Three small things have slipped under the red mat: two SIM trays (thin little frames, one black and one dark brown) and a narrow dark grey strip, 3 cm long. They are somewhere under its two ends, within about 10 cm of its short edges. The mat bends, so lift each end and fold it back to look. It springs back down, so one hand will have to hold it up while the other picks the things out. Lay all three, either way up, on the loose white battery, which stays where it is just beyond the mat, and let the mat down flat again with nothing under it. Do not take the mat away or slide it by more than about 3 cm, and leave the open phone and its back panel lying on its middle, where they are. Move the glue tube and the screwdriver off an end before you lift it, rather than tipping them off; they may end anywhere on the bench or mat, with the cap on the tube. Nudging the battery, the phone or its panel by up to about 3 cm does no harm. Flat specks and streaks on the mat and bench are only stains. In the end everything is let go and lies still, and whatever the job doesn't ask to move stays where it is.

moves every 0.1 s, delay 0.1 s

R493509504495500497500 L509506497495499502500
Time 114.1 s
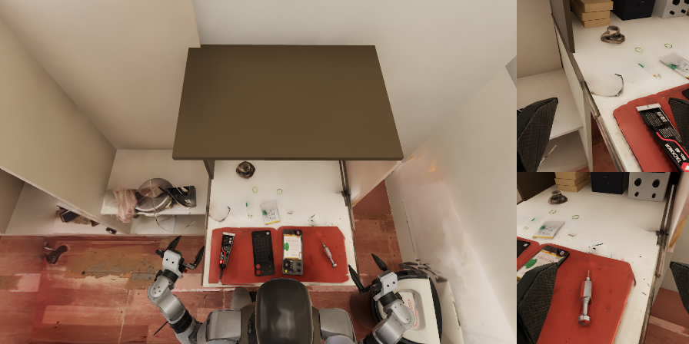C565 R581732284459522588591505541083e569735214 L450732296533532589594500466083e454741228

R486517508490500495500 L519513494490497504500
R479525512485499492500 L529518492486497506500
R476529513483499490500 L533521491485496507500
R482523509487499492500 L525516493488497505500
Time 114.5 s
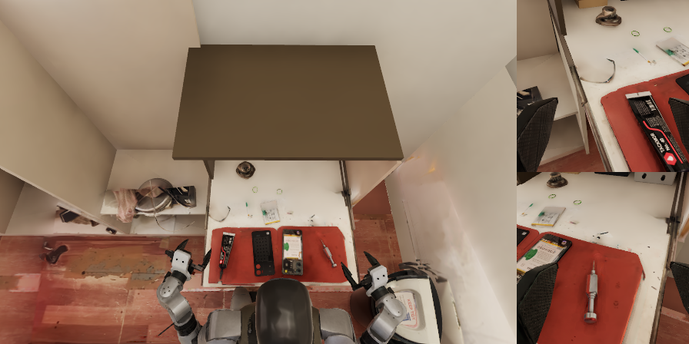C565 R576738287459534585591505542083e569735215 L457737294529544585595500468083e454740225

R482523509487499492500 L526517492487497505500
R482525510486500492500 L526519492486496506500
R483521509488499493500 L532516491487500502500
R488521507490500494483e511497508 L531512493491500500495
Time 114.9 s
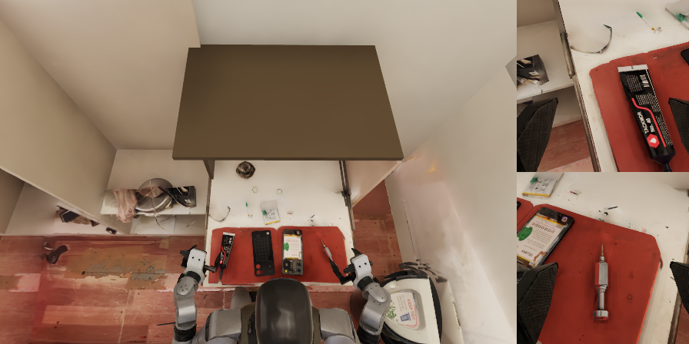C565 R570746290462551577591504542083e572735217 L464744292519560578596504474083e449734221

R491521506492500495483e509497507 L523512495492499501495e490494510
R490520506493500496491 L521513494491499502500
R492516505494500498500 L516511495493499501500
R496513504496500497477 L510512494493500501478e493494503
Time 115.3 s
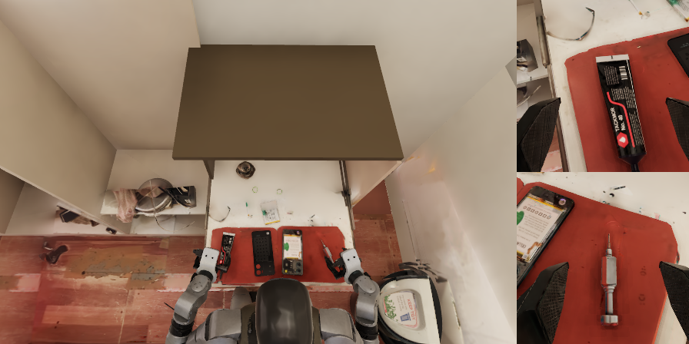C565 R566753292465560572591503542067e575734220 L472747291515567572597505475078e445731224

R500512503497500497477 L504512496494499501478e492489498
R500510503498500498488 L503510499496499500489
R500507503 L503507501
R501505503499500498500 L501507501498499500500
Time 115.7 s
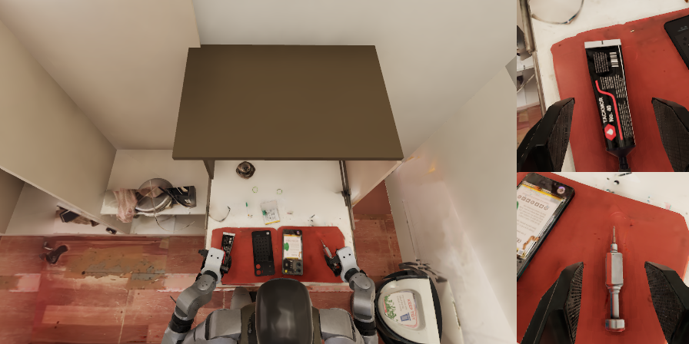C565 R565757292465564569591504542045e575735221 L474751290515572567597504474057e443729225

R501505503 L500506502e496495501
R501506503499500497500 L500506501498498501500e495493501
R501505503 L500505501
R501502503 L500503501
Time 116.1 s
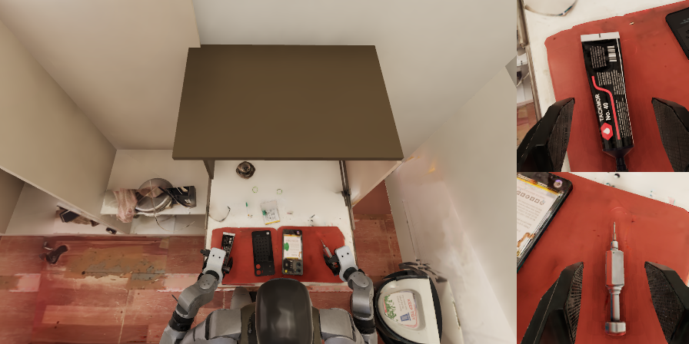C565 R565760293466566567591504542045e576735222 L475754290513574566597505475057e442728225

R501500503e504496500
R502499502e504496500
hold
hold
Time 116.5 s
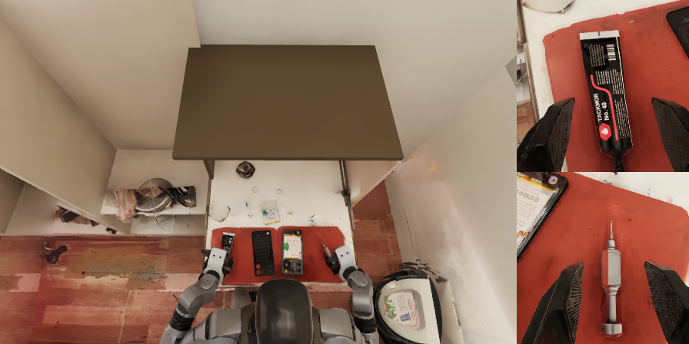C565 R565760293467566567591502542045e577734222 L475754290513574566597505475057e442728225

hold
hold
R499506503 L500509502500498500500
R498514505501502500500 L500517503500496500500
R497520506 L501523504500495501500
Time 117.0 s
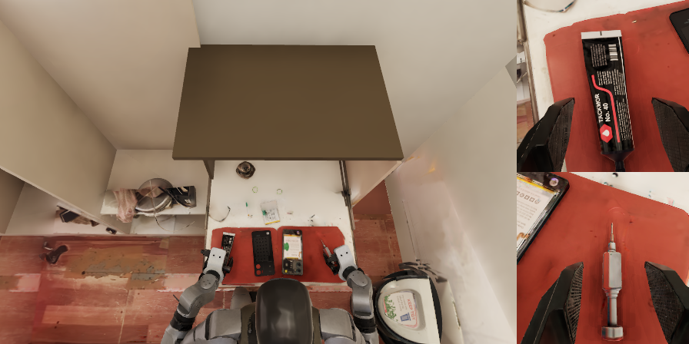C565 R565761294467565568591502542045e576734222 L475756290512574566597504478057e443729225

R498520506 L500523504500495501500
R499513504 L500516502500497501500
R499506502 L500507501
L501501500e497497500
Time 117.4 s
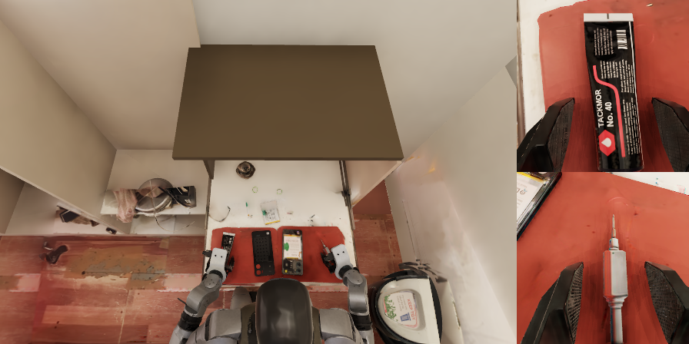C565 R564767295468566568591503540045e574736222 L475763292508575566598504483057e447733223

R500500501500501499492 L502500500500500500492e497497501
R500500501500501499492 L502500500500500500492
R500500501500500500484 L503500499500501499484
R499499500501500500484 L502499500500501500484
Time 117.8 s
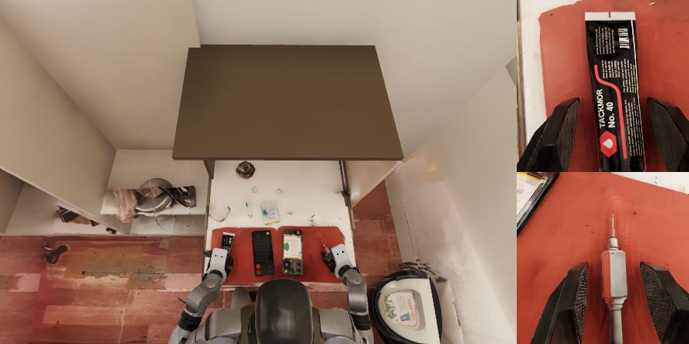C565 R564767295469566569592502540035e574736222 L475763292507574566599505484047e446732223

R500499500501500500484 L501499500500501500484
R500500500500500500485 L501500500500500500484
R500500500500500500487 L501500500500500500484
R500500500500500500489 L500500500500500500492
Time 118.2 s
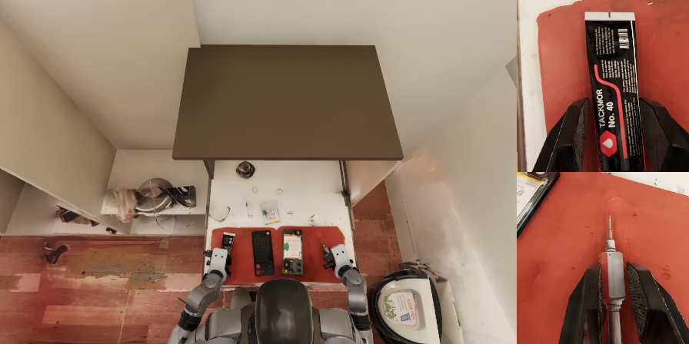C565 R564767296469565569592502540017e574736222 L475763292508575566598505483036e446732223

R500500500500500500493 L500500500500500500492
R500500500500500500493 L500499500500500500492
R500492500500500500493 L500491500
R500483500 L500483500
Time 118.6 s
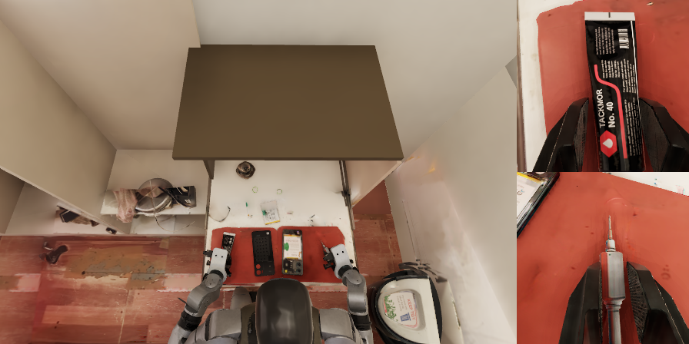C565 R564767295469565569592502539017e574736222 L475763292508575566598505483035e446732224

R500478500 L500477500
R499477499 L500477500
R500486499 L500485499
R500494499 L500493500
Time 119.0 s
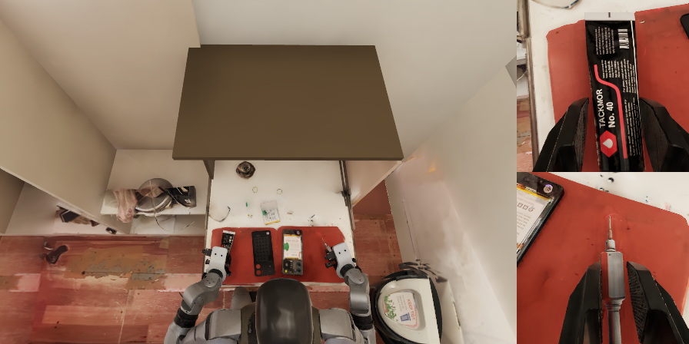C565 R565760296470565569592501539017e576736224 L475756292508575566598505483035e444731227

L499498500
L498499501
L498499501
L498499501
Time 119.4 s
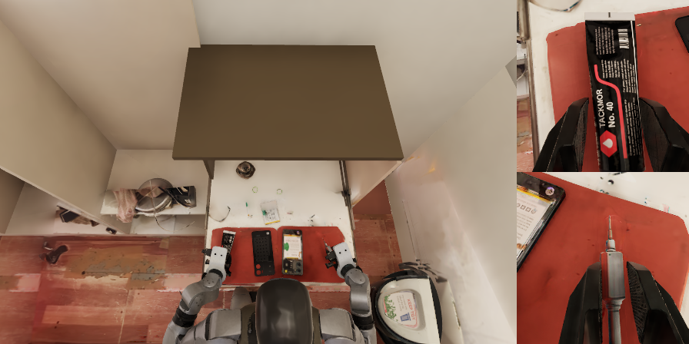C565 R565760295470566569592501539017e576736225 L475755292508575566598505483035e443731227

L498500501
hold
hold
hold
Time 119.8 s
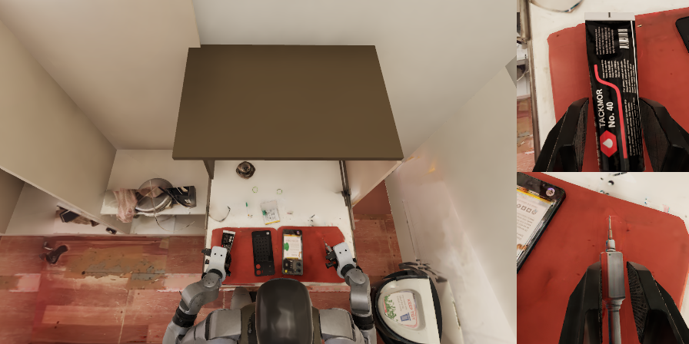C565 R564759296470565569592501539017e576736225 L475755292508575566598505483035e443731228

hold
R500497510 L499497512
R499495520 L498495524
R500498528499502500490 L501498533
R501504530497503500490 L501504535497499499490
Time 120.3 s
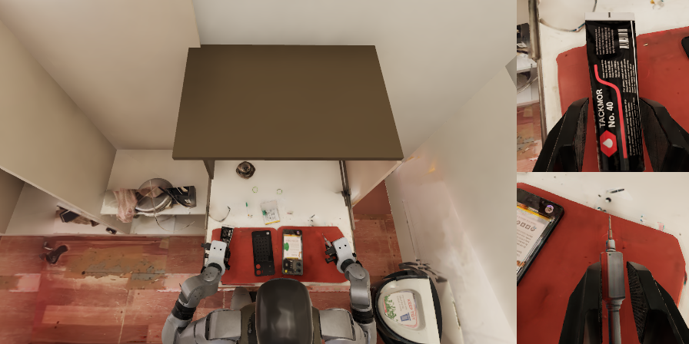C565 R564757301469564570592500540017e577737231 L474753298507573568598507483035e442731234

R501506531497504500490 L501506536497498499490
R502508532497505500490 L500507536497498499490
R503508533497506499490 L499507537
R503508534498505499490 L498507539
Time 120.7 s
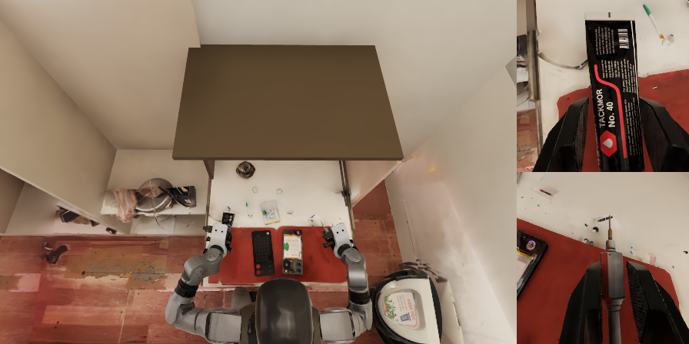C565 R563757313471564571593502537017e577737244 L475753312507573567599504484035e443731247

R503507522498503499490 L498507526498499501490
R502506523499503499490 L498506526
R501503529500504499490 L499503532500498501490
R502502537500505499490 L499501541
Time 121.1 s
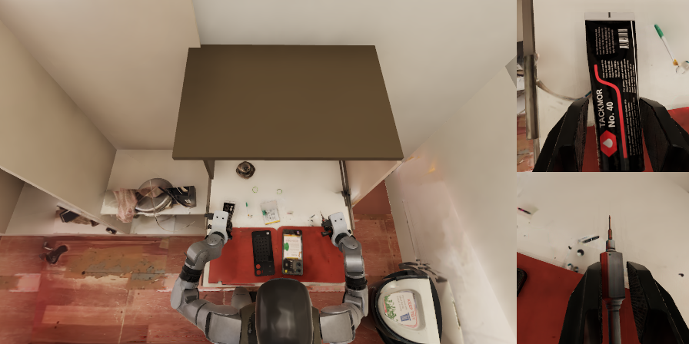C565 R564759322474566571594502533017e575737252 L475755323507575566599504485035e445730257

R502504524499503499490e498493518 L498502528
R502505523499503499490e498492517 L497502529
R499504527500503500490 L499501534500499501490
R498502532501503500490 L499499538
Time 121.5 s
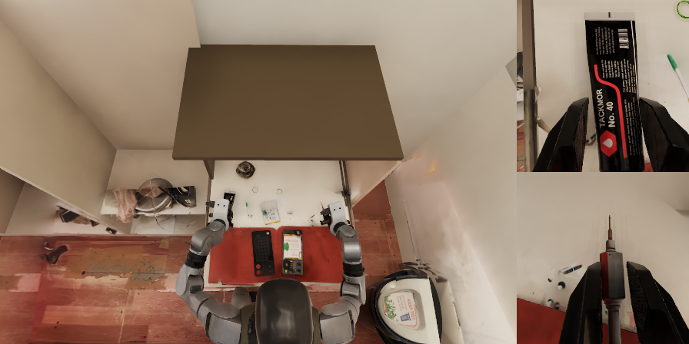C565 R565760332478567571596501528017e574734260 L475756334506575566599504487035e449727265

R499504523 L498501527
R501508516 L497506520501498501490
R499509513 L499507518
R498508513 L500505518
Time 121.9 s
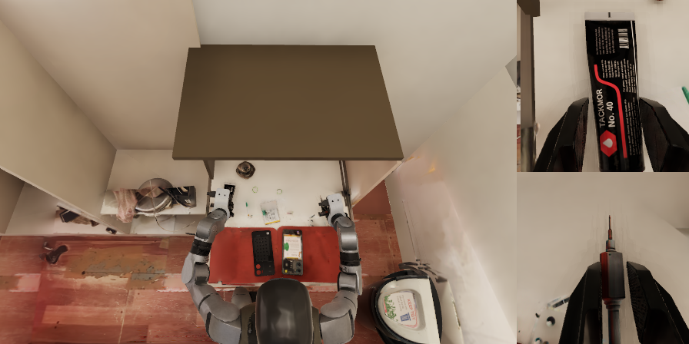C565 R565763339480567571597503525017e572732265 L475759342504576565599504489035e453724272

R498505512 L499501517
R498503511 L500500514
R497500508 L500497511
R497499507 L501496509
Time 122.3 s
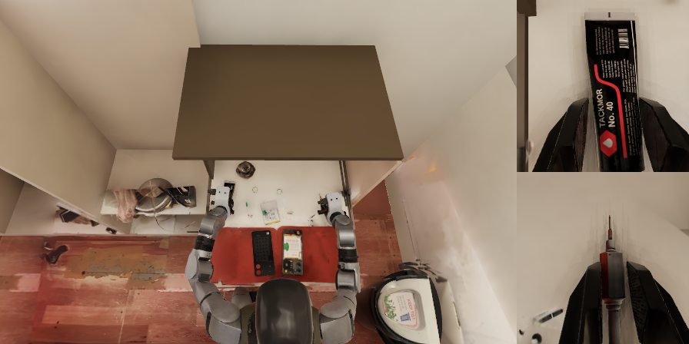C565 R566766341481567571597502524017e570732267 L474763346503576564599504490035e455724274

R497499506 L502495508503501501490
R496500505 L503496507503501500490
R496500506 L503497507
R497500505 L503498506
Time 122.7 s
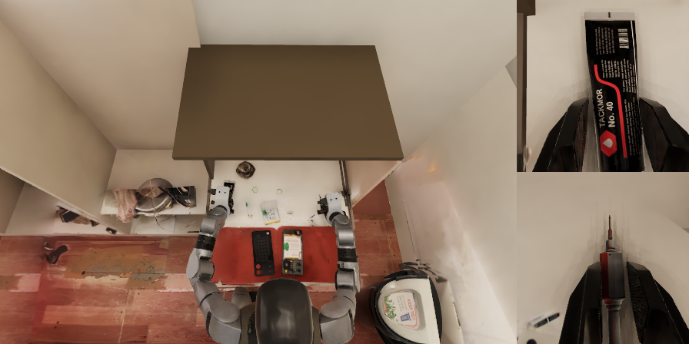C565 R566768342481567572597502524017e570732267 L474764347503576565599504490035e456724275

R497500505 L502499505
R497498504 L502498503
R497498503 L502498502
R497498503501500499518 L502498502500501501518
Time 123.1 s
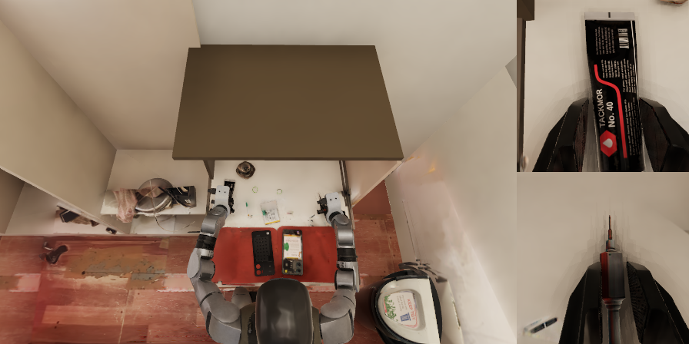C565 R566768342481566572597502524017e570732267 L474764348504575567599504490035e456724275

R497498503501500499518 L502498502500501501518
R497498503501499499512 L502496502501501501512
R499497503 L502493504
R499497502 L502494504
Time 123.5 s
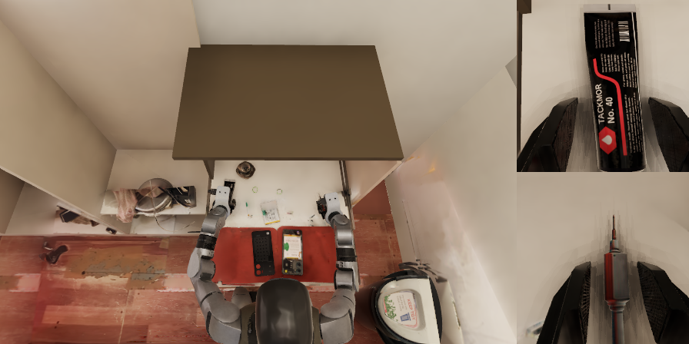C565 R565769342480566572597502525033e569732267 L474766348504576565599504489052e456724275

R500497502 L500495503
R500498501 L500497502
hold
hold
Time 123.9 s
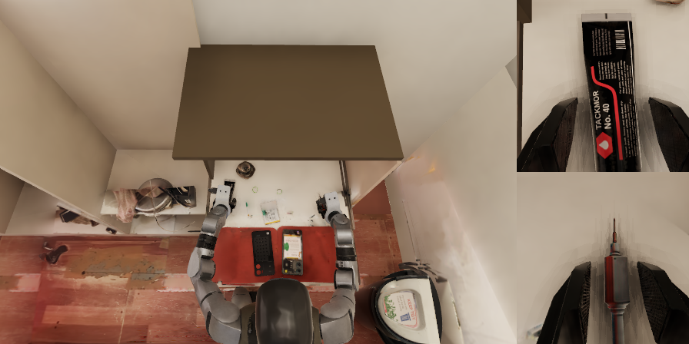C565 R565768343480566572597501525033e569732267 L474764348504575566599505489052e456724275

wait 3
R500488499 L500489499
R501477497 L500478498
R495467490499498501500 L499467493
R489463485499496502500 L499463490
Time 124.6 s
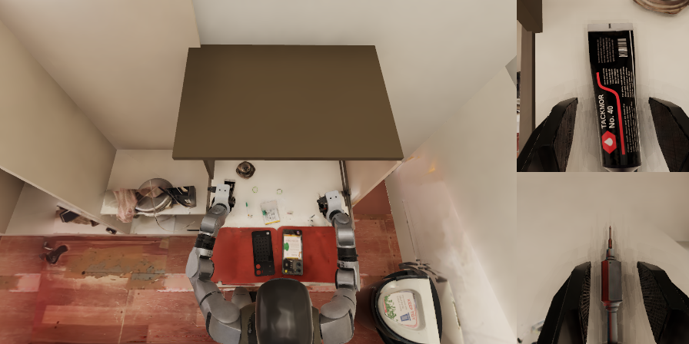C565 R565763342481566573597499526033e570731267 L473760348502574567599507489052e455723275

R479472477499491502500 L497472486499506498500
R473483472499487501500 L497482484499512498500
R473492472498486501500 L496490485499513499500
R472494471498486501500 L497497481499514499493
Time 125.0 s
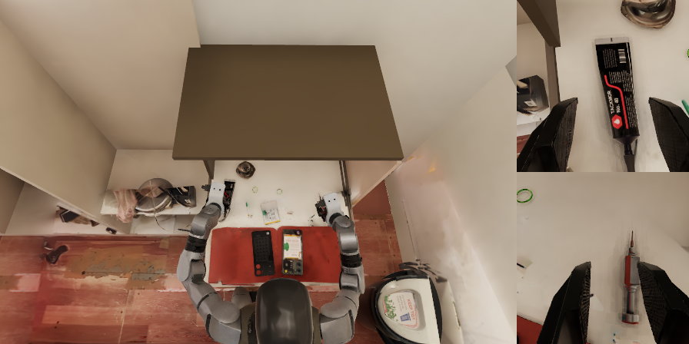C565 R559753335474566570593499536033e573731266 L471749344508574567598506482052e449719273

R470496470498485501500 L495499479499515499493
R471496470498485501500 L493498480500514499500
R471496470498485500500 L494497481500514499500
R470496469497485500500 L493497480500514499500
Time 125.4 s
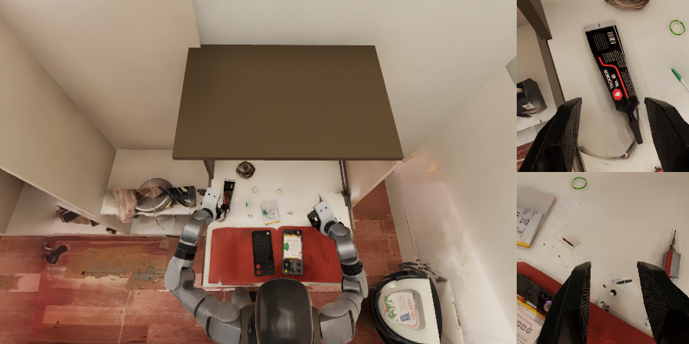C565 R549751326461566564585499552033e575732263 L468748336520574564594505465046e443715267

R472498470497486500500 L492497482500514499500
R472499470497486500500 L491497482500514499493
R470500469497485500500 L490497481500514499493
R471501470496486500500 L489497481500513499500
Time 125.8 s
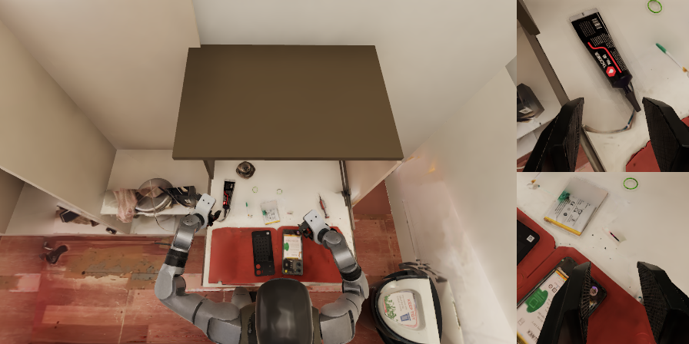C565 R539748317451567556574498567033e575731263 L465746329531574559586504449041e438711261

R468502470495485500500 L490496482501514499500
R465502472496485500500 L489495481501514499500
R466503472496485499500 L487496482501512499500
R466505473496486499500 L488496484501511499493
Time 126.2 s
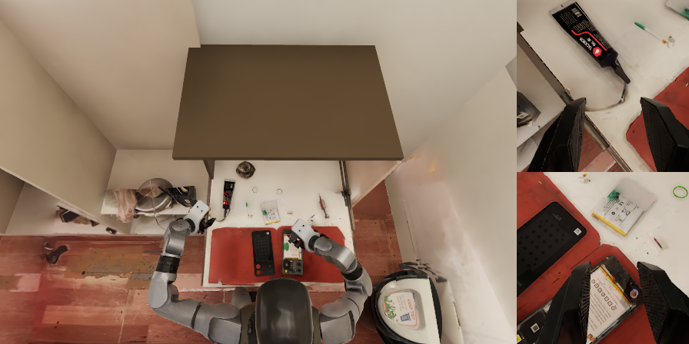C565 R528748308444569546561498579033e576729265 L461745321542574553575504434039e435708256

R464506473495486498500 L488495486501510499493
R464507474495486498500 L487493487501509500500
R464509473494486497500 L489495492501505500500
R464510475494486497500 L492497497
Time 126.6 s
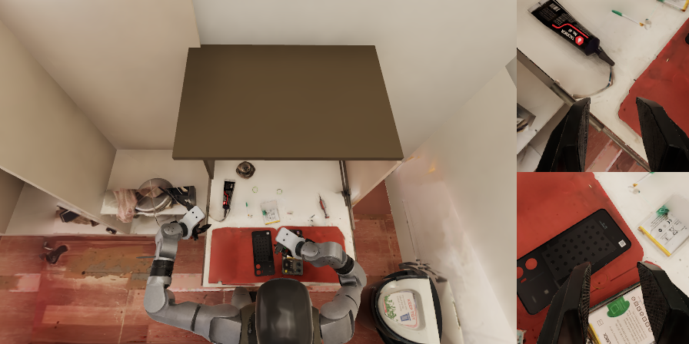C565 R516748300439571535547497588033e572728270 L459744314550573546565503424033e434706253

R464510475494486497500e484491517 L494498500
R478508484496491498500e496489512 L494499501
R477509484496492498500 L494499501
R471508482496490498500 L494499501
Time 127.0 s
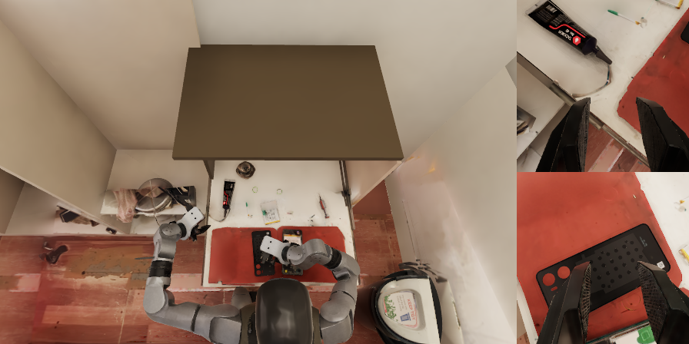C565 R505750294437574524532497595033e566725276 L458744314551573546564504423033e434706253

R465508481496488497500 L496499501
R467510481496488496500e473489515 L497499501
R467511481496488495500e472486515
R469511482496489495500
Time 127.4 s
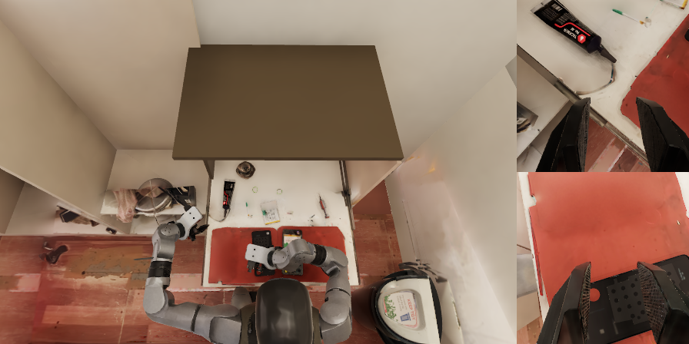C565 R493752287437577512516498599033e557723280 L457744314550573547565504424033e434706253

R468512481496492492500
R468513483497495489500
R470513483497497487500e453483503
R474514484497497486500e456481499
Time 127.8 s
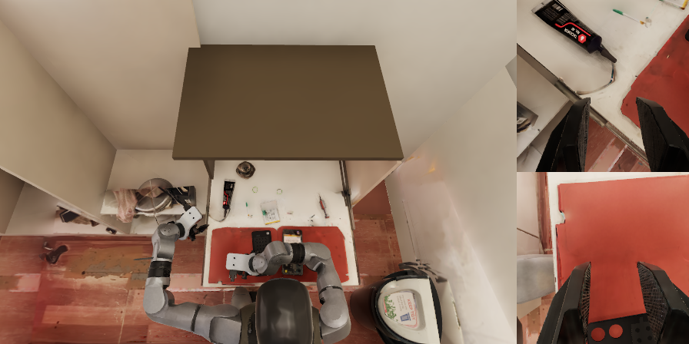C565 R481755280444583503504499600033e543718283 L457743314550573547565504424033e434706253

R477513486496498487500
R479512487496499489500
R484509491497500491500
R489507495498501494500
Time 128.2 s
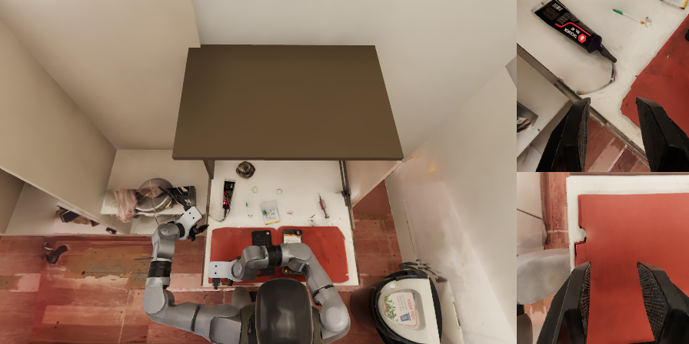C565 R473759275456590500499499600033e529712282 L457743314550573547565504424033e434706253

R491505496498501495495
R491504495497500496495
R491503495498500497500
R493503496498501497500
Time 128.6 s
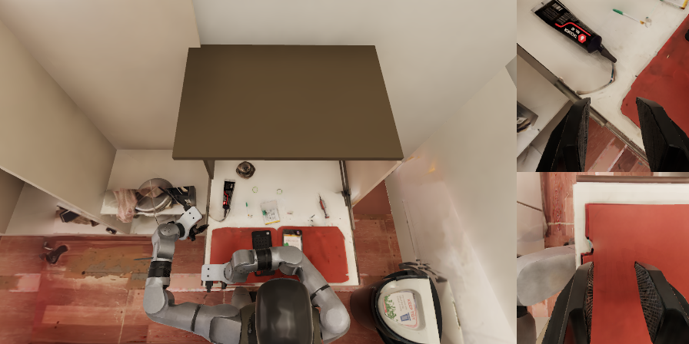C565 R470760274462593499497500600029e523709279 L457743314550573547565504424033e434706253

R494503496498501498500
R494502496498500498500
R494502496498500498500
R493502495498500498500
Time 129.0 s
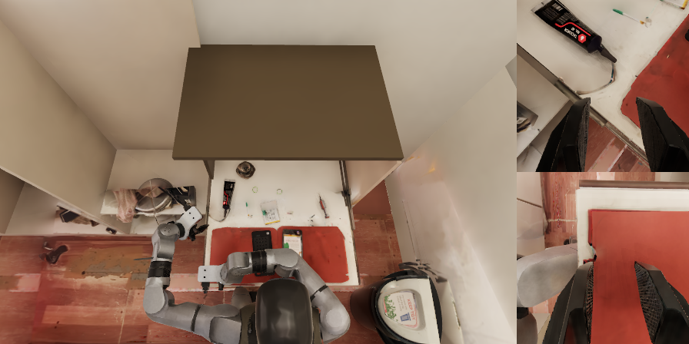C565 R468761273465594499496500600029e520708278 L457743314550573547565504424033e434706253

R496502497498501498500
R498502498
R499501498
R499500497
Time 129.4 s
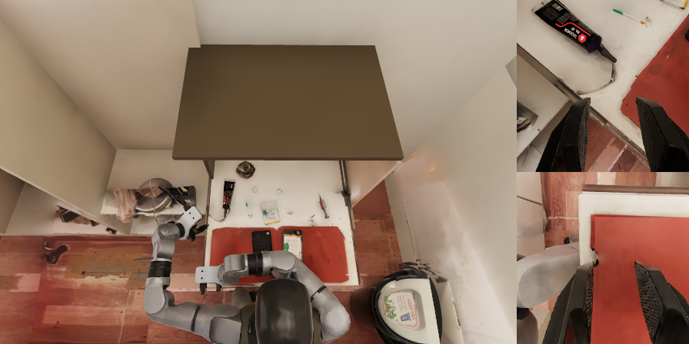C565 R467761272467594499496500600029e518706276 L457743314550573547565504424033e434706253

R499500497
R499500497
R499500498
hold
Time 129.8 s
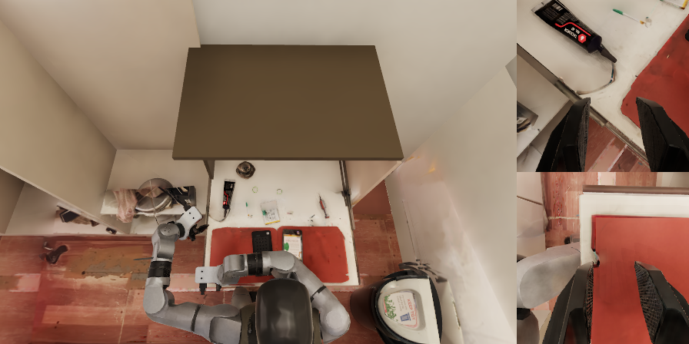C565 R467761272467594498496500600029e517706276 L457743314550573547565504424033e434706253

hold
hold
hold
R495506497499500500500
R492511496
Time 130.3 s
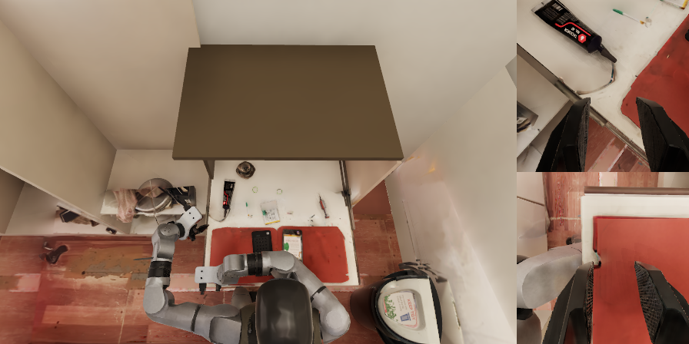C565 R466762272467594497496502600029e517706275 L457743314550573547565504424033e434706253

R492512498500500501500
R494510502
R494509501500500501500
R495509500
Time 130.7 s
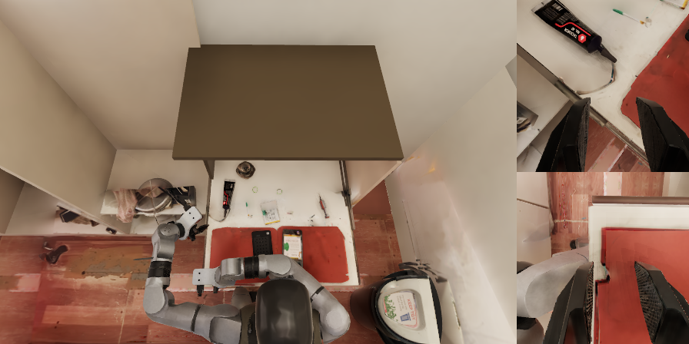C565 R464765270466594495496504600029e515707273 L457743314550573547565504424033e434706253

R496508502
R497505502
R499505502
R500506503
